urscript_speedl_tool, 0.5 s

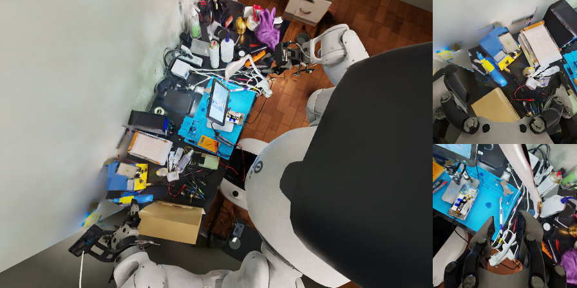R 205 612 408, -84 55 5, -8 -22 97, 32. L -335 545 -184, -60 58 54, 67 1 74, 120. Camera 895, 0 99 11, 100 0 0

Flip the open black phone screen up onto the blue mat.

speedl(in_tool([-0.035, -0.041, 0.017, 0.00, 0.05, -0.26]), a=5) # right
rq_move(186) # right
speedl(in_tool([0.000, 0.000, 0.000, 0.00, 0.00, 0.00]), a=5) # left
rq_move(0) # left
